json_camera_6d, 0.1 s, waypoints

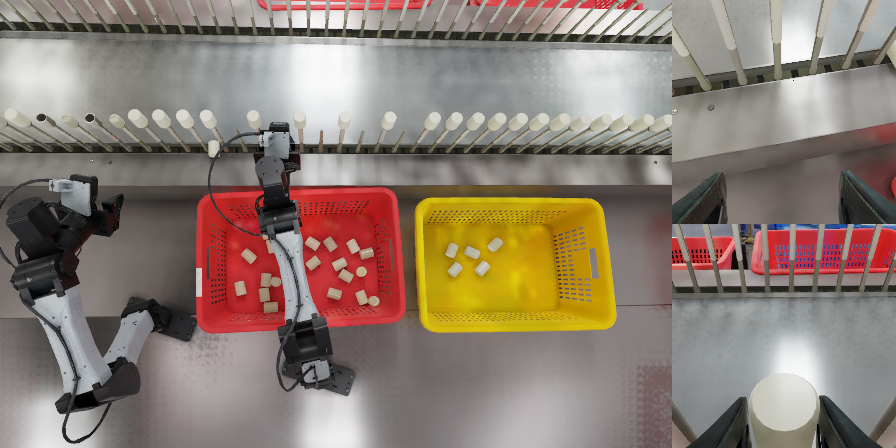R -135 -218 948, -4 -89 45, 100 -1 5, 34. L -507 -59 884, 8 -62 78, 99 16 2, 56. Camera 1081, 6 -17 -98
{"right": {"position": [-0.135, -0.218, 0.948], "rotation": [0.042, -0.447, -0.894, 0.998, -0.014, 0.054], "gripper": 0.034}, "left": {"position": [-0.507, -0.059, 0.884], "rotation": [0.135, -0.767, -0.628, 0.987, 0.158, 0.019], "gripper": 0.056}}

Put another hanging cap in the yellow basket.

{"right": {"position": [-0.135, -0.217, 0.949], "rotation": [0.042, -0.448, -0.893, 0.998, -0.014, 0.053], "gripper": 0.028}, "left": {"position": [-0.507, -0.059, 0.885], "rotation": [0.137, -0.766, -0.628, 0.987, 0.160, 0.021], "gripper": 0.056}}
